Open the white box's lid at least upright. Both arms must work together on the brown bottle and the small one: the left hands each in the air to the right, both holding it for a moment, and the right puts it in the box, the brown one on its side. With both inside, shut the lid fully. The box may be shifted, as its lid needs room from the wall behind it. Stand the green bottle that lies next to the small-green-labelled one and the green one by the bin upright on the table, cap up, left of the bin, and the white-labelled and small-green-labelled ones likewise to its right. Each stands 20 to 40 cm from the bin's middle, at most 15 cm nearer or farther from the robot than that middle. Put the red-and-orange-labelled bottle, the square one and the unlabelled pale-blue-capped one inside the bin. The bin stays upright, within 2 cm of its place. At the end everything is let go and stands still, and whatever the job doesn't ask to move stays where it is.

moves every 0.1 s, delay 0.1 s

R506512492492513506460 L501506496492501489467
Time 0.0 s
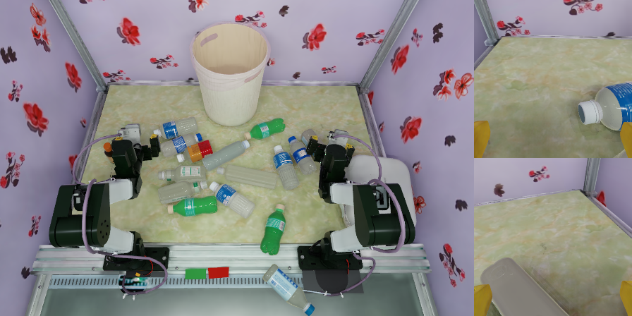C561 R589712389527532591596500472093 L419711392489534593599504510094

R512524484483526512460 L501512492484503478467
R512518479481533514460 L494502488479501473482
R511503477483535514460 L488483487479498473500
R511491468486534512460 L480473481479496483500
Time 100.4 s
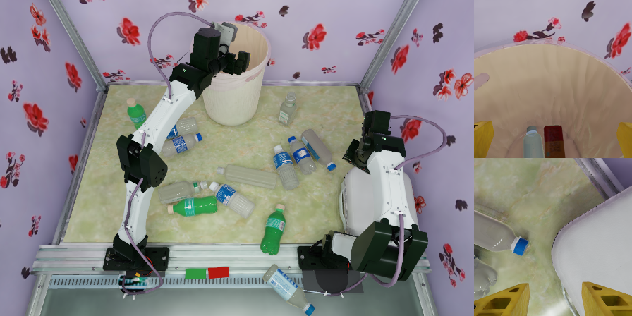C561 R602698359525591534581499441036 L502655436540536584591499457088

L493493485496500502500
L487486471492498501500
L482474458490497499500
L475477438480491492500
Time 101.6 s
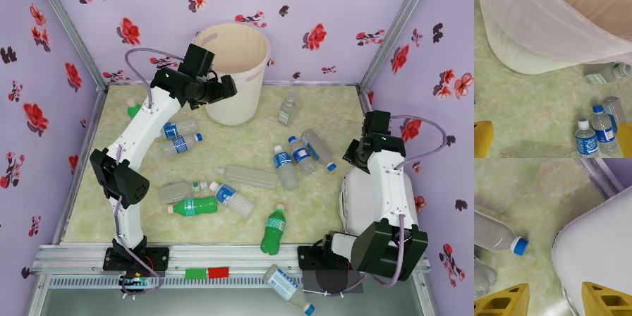C561 R602698359525591534581499441036 L491673401535579550588455511088

L498554449453465475500
L496552450453463479500
L497551452453461482500
L496553451453461485500
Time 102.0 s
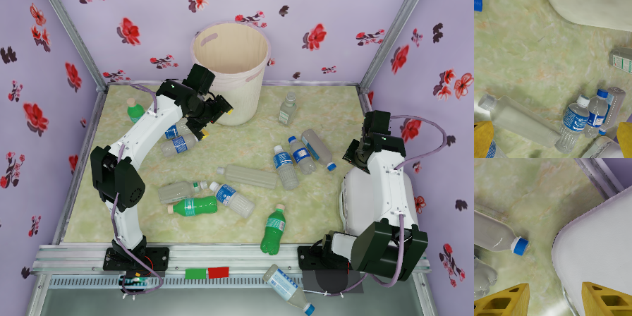C561 R602698359525591534581499441036 L490691388538589525568455558088

L494553450453461488500
L494545455459465491500
L495537461465469494500
L496526470474477496500
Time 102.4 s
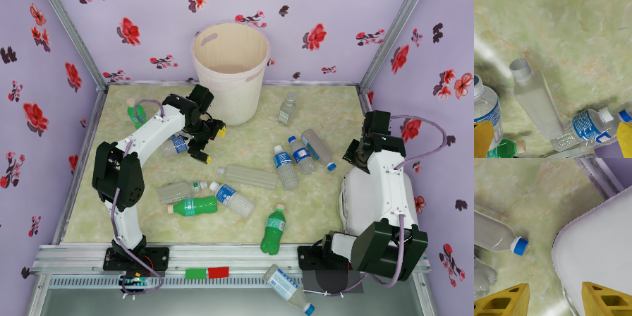C561 R602698359525591534581499441036 L487707377539592503542479588088

L496521474480484497500
L496513481486490498500
L497508484489493498500
L497505486491495498500
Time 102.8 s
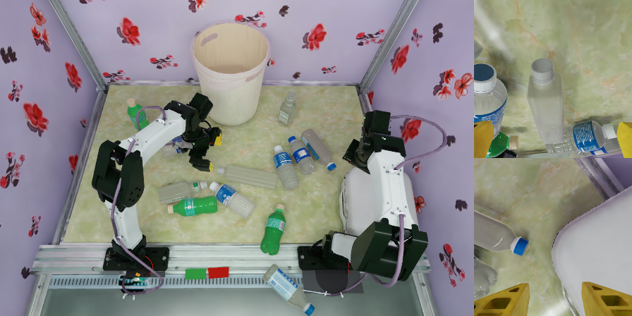C561 R602698359525591534581499441036 L486713372540592495526494596088

L497505486491496498500
L497505486492497498500
L496505486492497499500
L497504487493498499500
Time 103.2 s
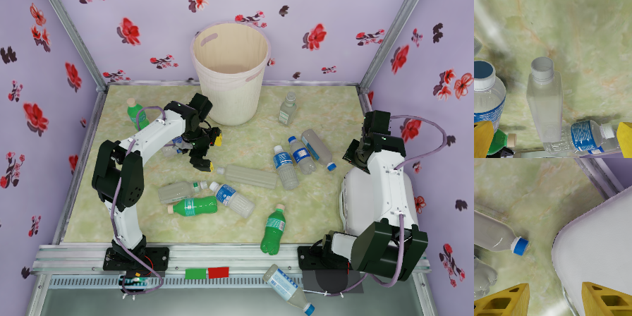C561 R602698359525591534581499441036 L487714372541591494524496597088

L498500491495499499500
L498499493497500499500
L498498495
L498499495
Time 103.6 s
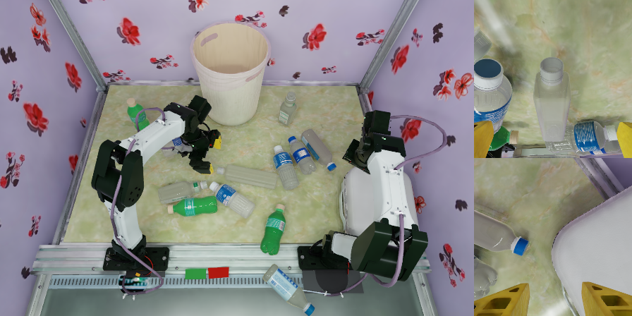C561 R602698359525591534581499441036 L486715370543590491522499597088

L498499497
L499500498
hold
hold
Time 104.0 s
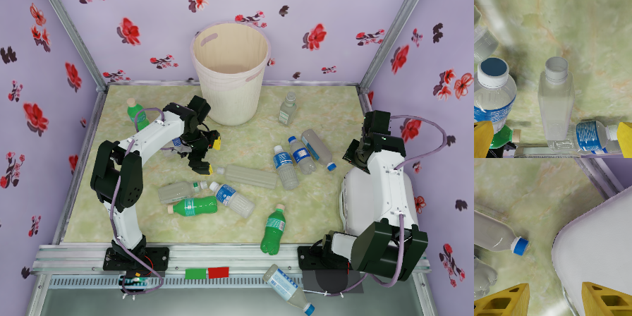C561 R602698359525591534581499441036 L486714369543590490522500597088

hold
hold
L506512503502500500460
L511523507503499499460
L514533507504499499477
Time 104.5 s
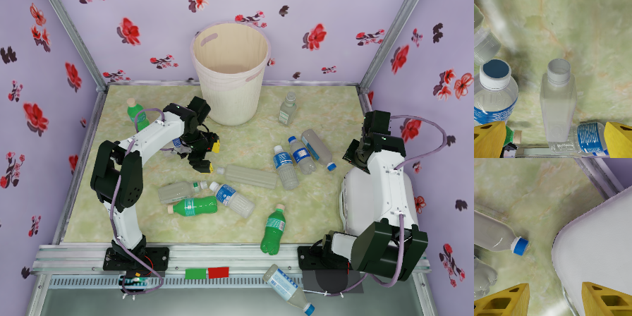C561 R602698359525591534581499441036 L486716369542590489522501598060

L516538510504499499500
L516539508503500499500
L515539508
L512537506501500501500
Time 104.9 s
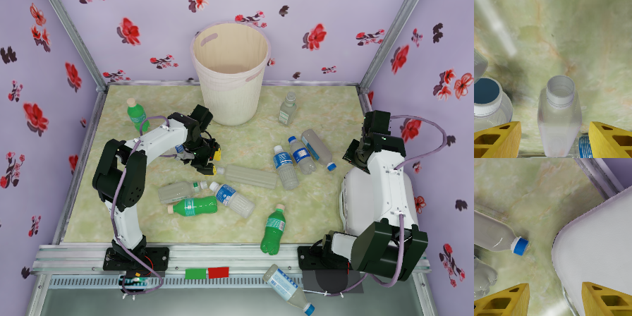C561 R602698359525591534581499441036 L487724368543590490521500598048

L511534504500500501500
L509526504
L507520504
L506515505
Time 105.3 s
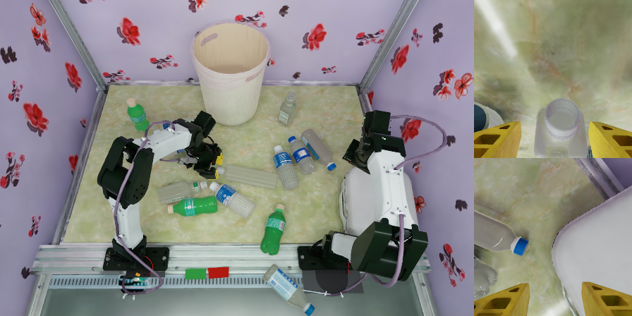C561 R602698359525591534581499441036 L489730368543590490521501598048

L506514504
L506514503
L505514503
L504512502
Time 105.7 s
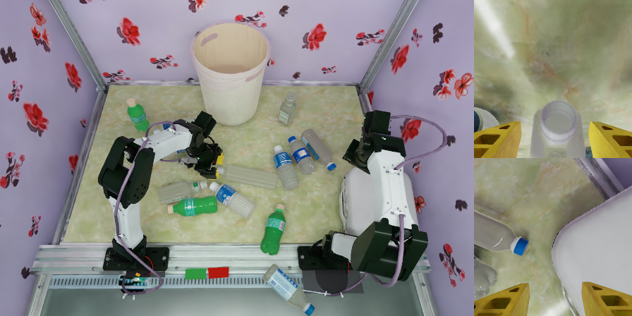C561 R602698359525591534581499441036 L489731368543590490521500598048

L502507503
L500502503
L500501502
hold
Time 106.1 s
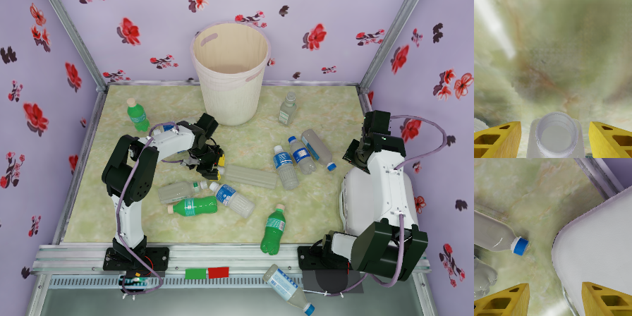C561 R602698359525591534581499441036 L490734368543590490521501598048

hold
hold
hold
hold
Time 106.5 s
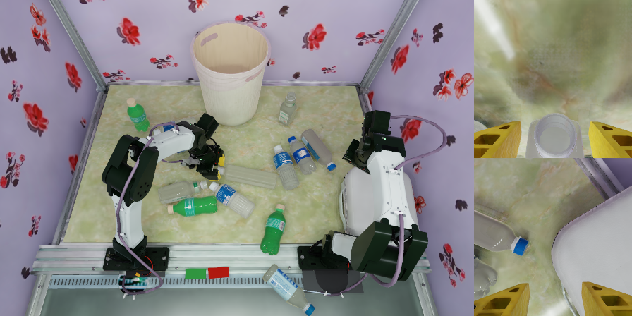C561 R602698359525591534581499441036 L490734369543590490521500598048

hold
L500499500500500500495
L500499500500500500495
L500499500500500500494
L500499500500500500494
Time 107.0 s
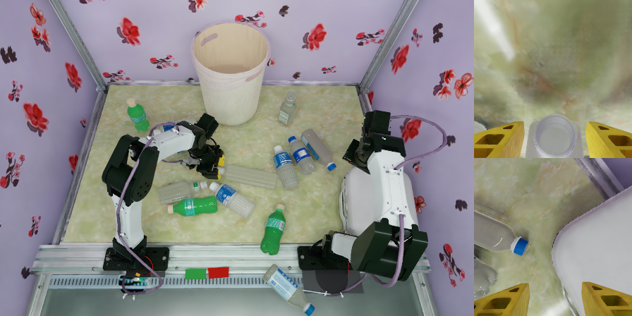C561 R602698359525591534581499441036 L490734369542590490521500598042

L500499500500500500494
L500499500500500500494
L500499500500500500494
L500499500500500500494
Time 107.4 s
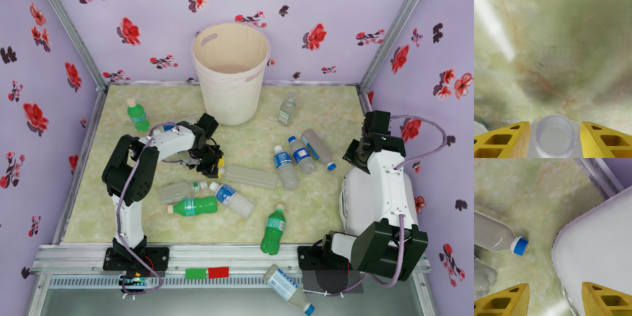C561 R602698359525591534581499441036 L490734369542590490521500598034

L500499500500500500494
L500499500500500500494
L500499500500500500495
L500499500500500500495
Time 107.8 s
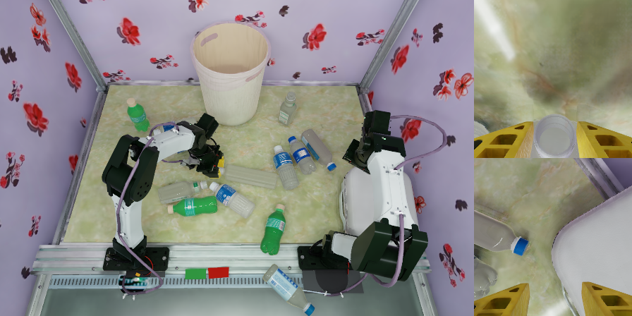C561 R602698359525591534581499441036 L490734369542590490521500598029

L500499500500500500507
hold
hold
hold
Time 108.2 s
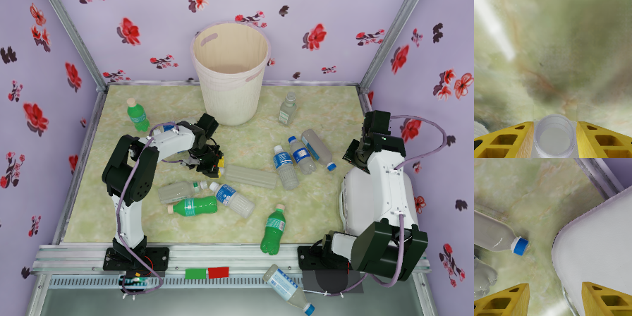C561 R602698359525591534581499441036 L490734369542590490521500598029

L496489497499502501490
L491479493497504502490
L489466492497506502490
L488455493498507501490
L487439498504511500490
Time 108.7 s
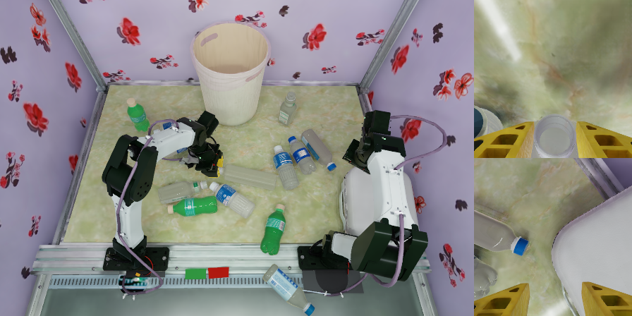C561 R602698359525591534581499441036 L489730367539591486523505597029

L484426502510514499490
L486426511524525499490
L488433516535536500490
L490442518541541503490
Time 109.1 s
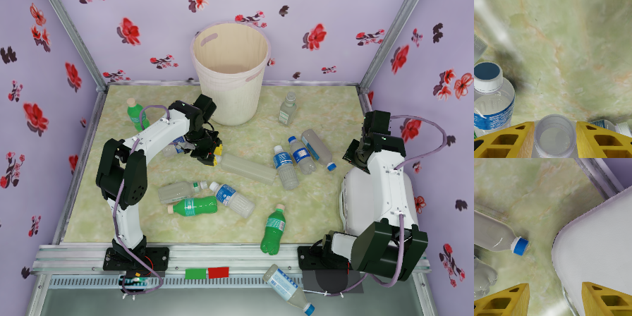C561 R602698359525591534581499441036 L488712371539592492537492592028

L491446522544542505490
L493441527548539507490
L496433531551537508490
L500420536556533508490
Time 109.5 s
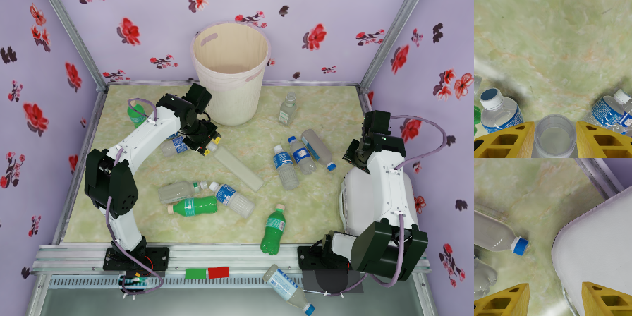C561 R602698359525591534581499441036 L485699375535593511568466565028

L501410542560530507490
L501398545563523506490
L501388547565518504490
L502377546565509500490
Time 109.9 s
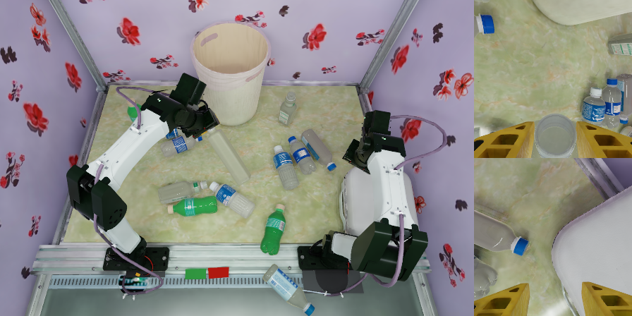C561 R602698359525591534581499441036 L484681383537582543584451524028

L501368544564503495490
L499360538561497487490
L496354532559493481490
L492353524558492479490
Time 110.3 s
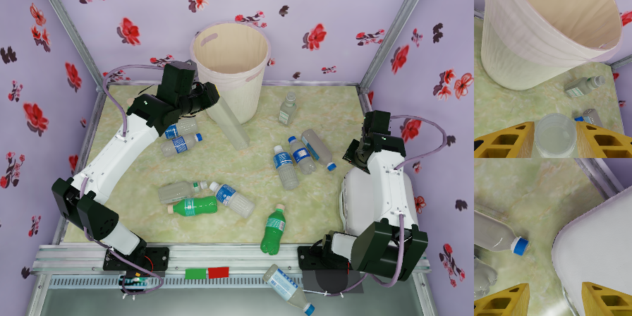C561 R602698359525591534581499441036 L486656395541553574583444494028

L488352518558491479490
L486363520558491493490
L485374523558490507490
L496419539546491522490
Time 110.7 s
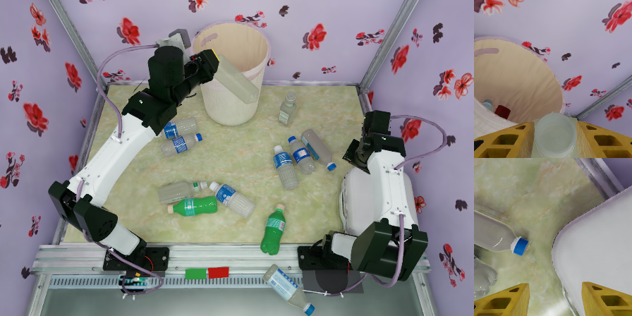C561 R602698359525591534581499441036 L486627403541513590577442474028

L507468554532492534490
L512515559516495537490
L514540556507498536490
L512546542502502533490
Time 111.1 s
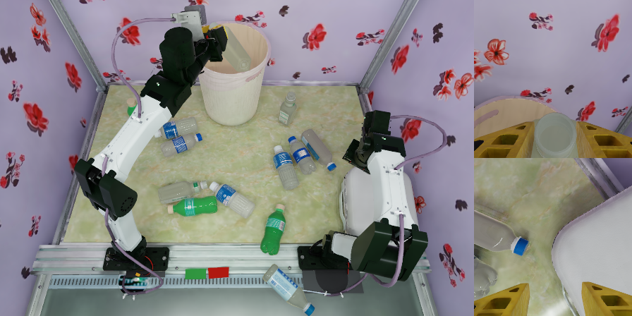C561 R602698359525591534581499441036 L492625420537504593590474466028

L512543533501504531490
L511534520499507524490
L510528513498508518490
L509524506495508511490
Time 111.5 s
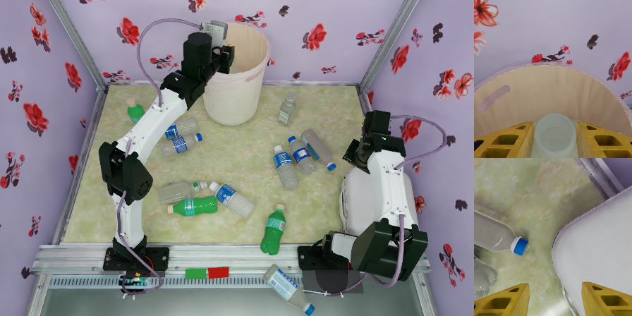C561 R602698359525591534581499441036 L497647430535525590593498464028

L509521502493507505490
L507511501495506501490
L506503500498505498490
L505492501502504497490
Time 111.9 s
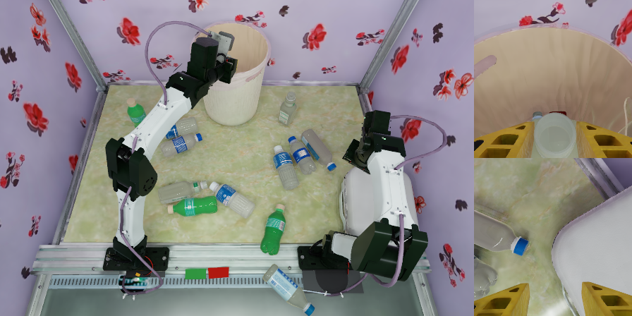C561 R602698359525591534581499441036 L498659429536540584591502459028

L504485503504503495490
L504483504505502495490
L504482505506502495490
L504482505506502495490
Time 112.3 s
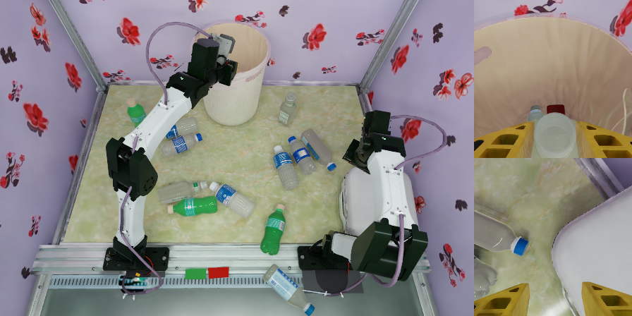C561 R602698359525591534581499441036 L499661429537542583591502459028

L503482505506502495490
L503483505506502495490
L502484505506501496490
L501486505505500497490
L499490504504500498490
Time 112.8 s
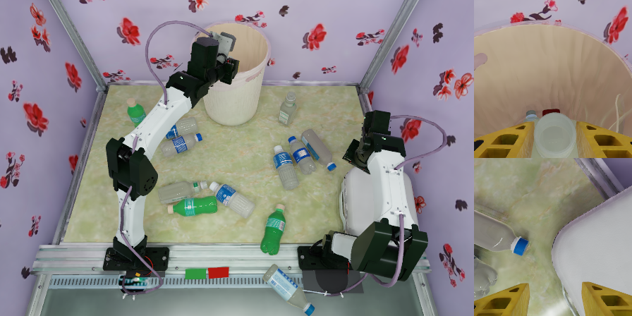C561 R602698359525591534581499441036 L500658429540539583590500457028

L498494503
L498499502
L498502500
L499503499
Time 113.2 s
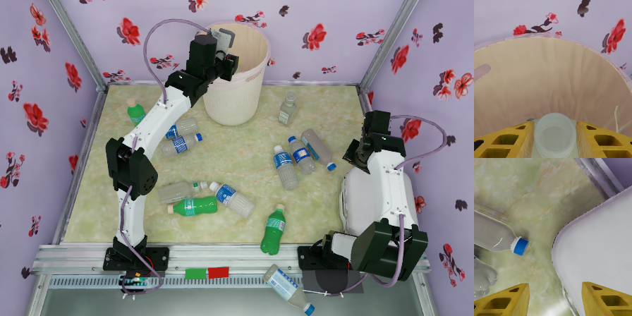C561 R602698359525591534581499441036 L500656430541535584590499457028

L500503499
L500504499
L500504499
L500504499
L500504499
L499504499
L500504499
L500503499
hold
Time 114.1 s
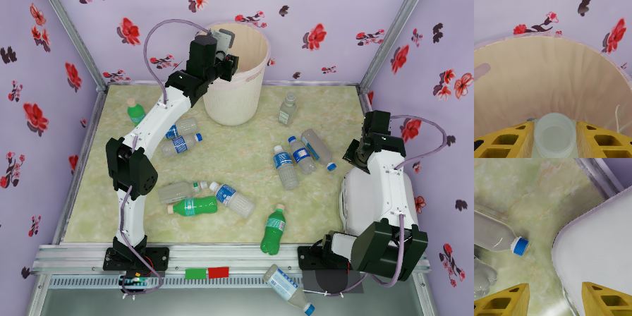C561 R602698359525591534581499441036 L500656430541536584590499457028

hold
hold
R485504499495490503522 L500501499500500501536
R471507498491480506522 L499501499500499501536
R447511498485466510512 L499500499500500500522
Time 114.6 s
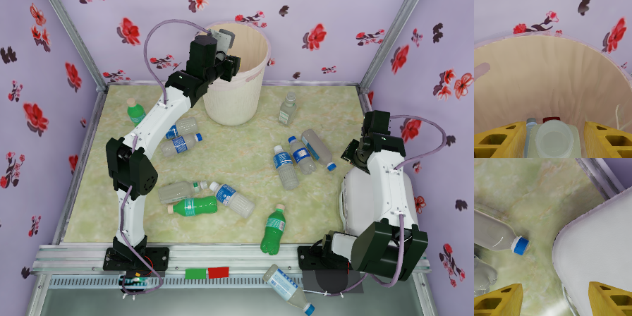C561 R601699359524591533583499444052 L500657430541536584590499457051

R430511499482456514500
R419508499482449515500 L500499499500500500500
R415508496482447516500 L499499499499499501500
R412507494484446517500 L496491491
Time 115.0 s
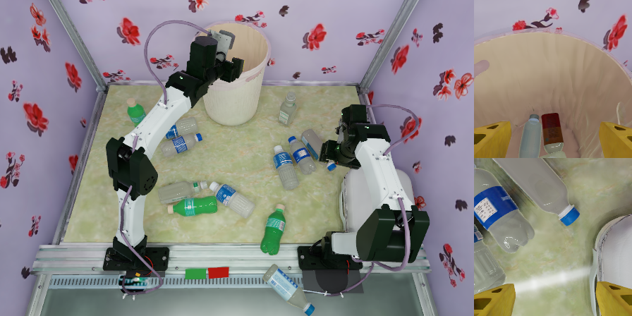C561 R581702362502597524598502483058 L500657430541537584590499457063

R411507492485445518500 L493484482498500501500
R409506490488445518500 L484475471496501503500
R407505489490445519500 L476465461495502504500
R404505488493445519500 L459471451491504506500
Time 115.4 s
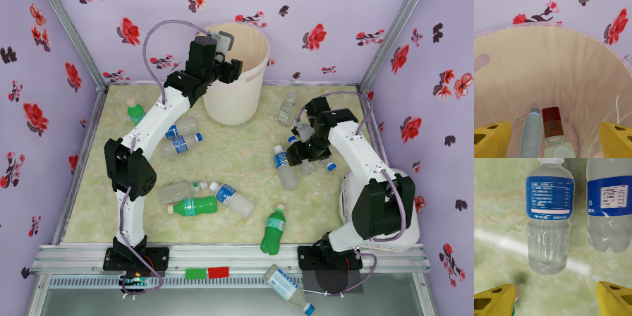C561 R553706363480598506592517536058 L498657427540540582590500457063

R404505488495446520500 L445483446487506509500
R404505487499448520500 L429504446482505510500
R405505487502450521500 L424526447478504511500
R404505487507452522500 L427542446475503511500
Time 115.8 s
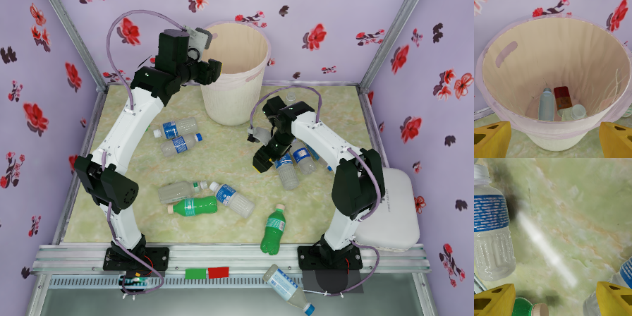C561 R526709362469594489561529574058 L483648416539547579590501455063

R403505489510453524500 L431546445475502509500
R407505490511456523500 L433543443476500507500
R411504491512460523500 L433537442478498505500
R424504491511467520500 L434533440479495504500
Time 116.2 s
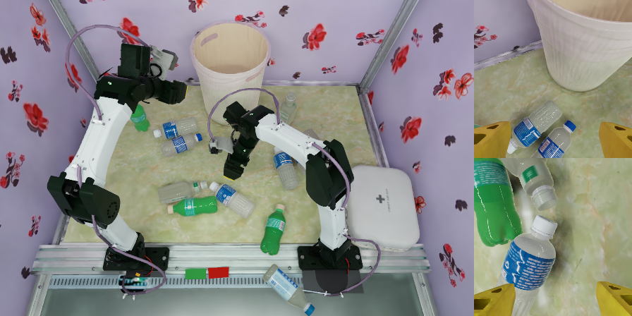C561 R494712358460589479510527596058 L454662402529569566592500461063

R436504490510472518500 L435534439480494504500
R453502491506480514500 L436536438480491503500
R465502493504485511500 L437537437481489503500
R478501495500491508500 L440535439482487503500
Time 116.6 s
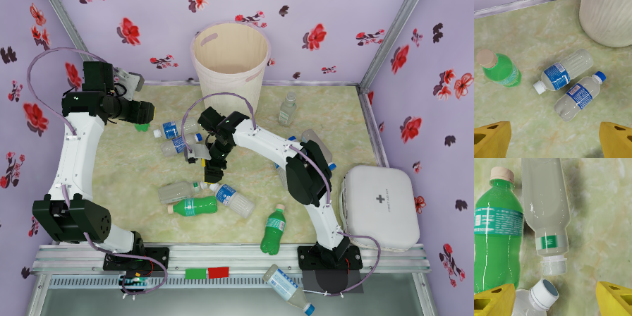C561 R476714356454586478482515597058 L429672387516581557597498474063

R486501495498494505500 L444533440483487503500
R490500495497496504500 L454527447485488503500
R492500495497497504500 L462524452487489503500
R493501494497497503500 L475518462490492502500
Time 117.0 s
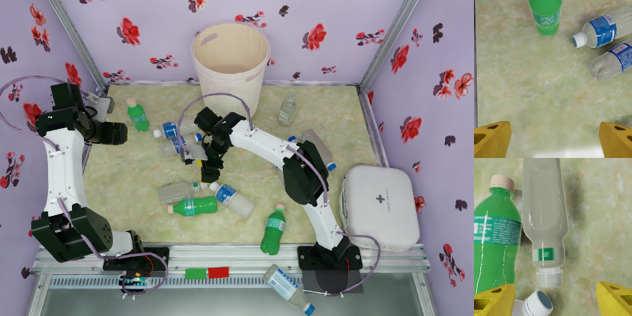C561 R474714356452585479478512597058 L411680374506587549600499491063

R493501494496497503500 L483514469491494501500
R494502494497497503500 L492508478493497500500
R495502496498498502500 L498505483494499500500
R497500497 L502504484495500500500
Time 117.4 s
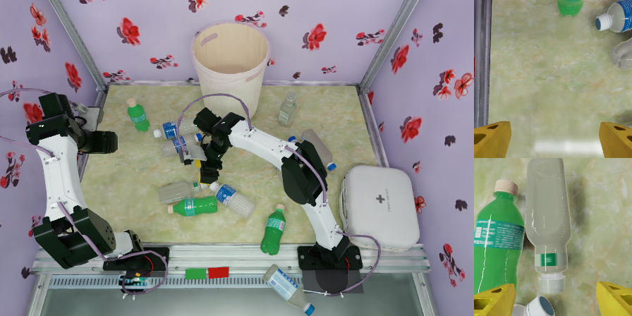C561 R472714355451584476476514596058 L403684367500590544600500499063

L503504485495500499500
L503503485495500499500
L503502486495500499500
L503502488496500499500
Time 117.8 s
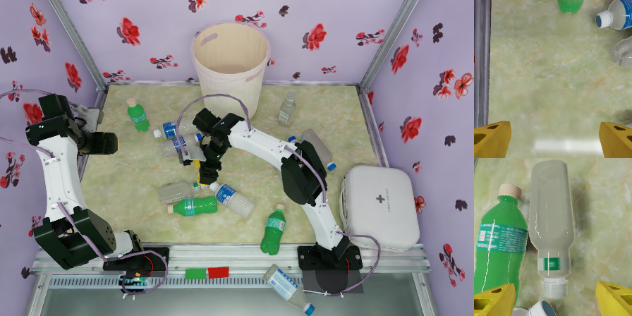C561 R472714355450583475475514596058 L403685366500590543600500499063

L502501491497500500500
L501501495
L500501497
hold
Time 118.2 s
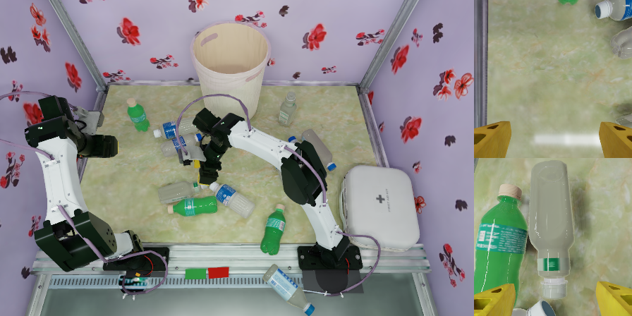C561 R471714355450583475475514596058 L404685363500591541600500499063

hold
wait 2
R495512500501500501500
R489522499502500502500
R488534495
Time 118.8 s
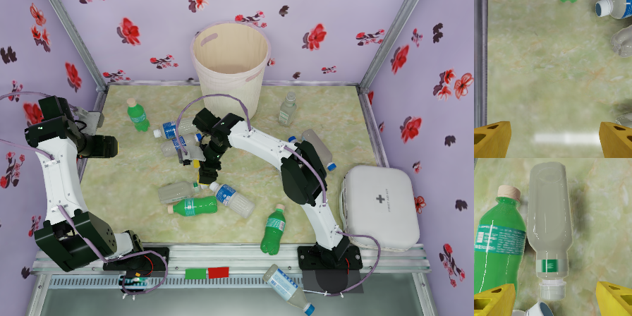C561 R471715355449583476475513596058 L404685363500592540600500499063

R489542491
R492540492499502499500
R493533495
R496527497499503498500
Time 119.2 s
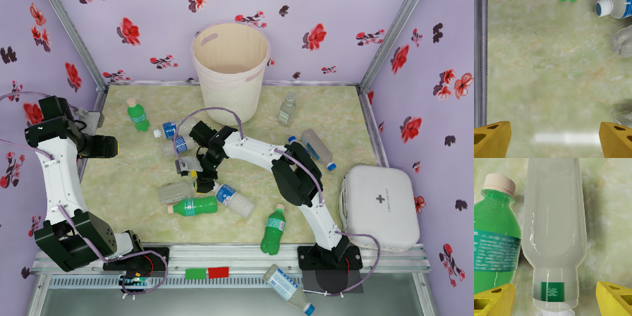C561 R467726351450582474472513595058 L404685363500592540600500499063

R498524496499503497500
R500518497499503497500
R503513498499503497500
R504508500499503497500
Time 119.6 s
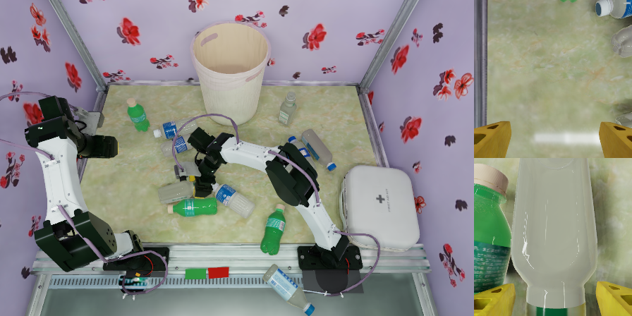C561 R466732350449582474472513595058 L404685363500592540600500499063

R505507500499503497500
R505507500499503497500
R505507500499503497500
R505506500499502497500
